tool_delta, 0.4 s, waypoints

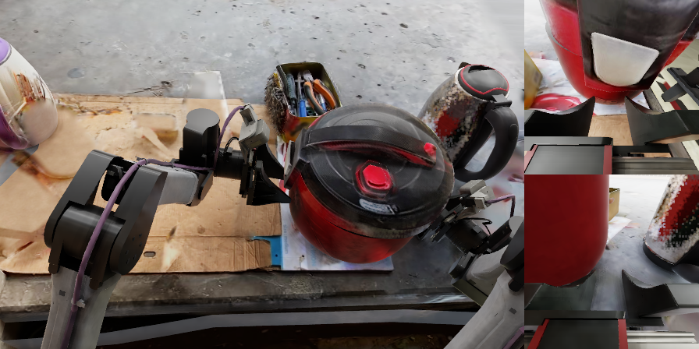R 382 688 429, -55 3 83, 83 -1 55, 51. L 92 631 424, 99 5 -10, -9 -20 -98, 61. Camera 710, 6 81 58, 100 -7 0

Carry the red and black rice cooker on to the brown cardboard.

R492497501498499503499 L534510503500502506499
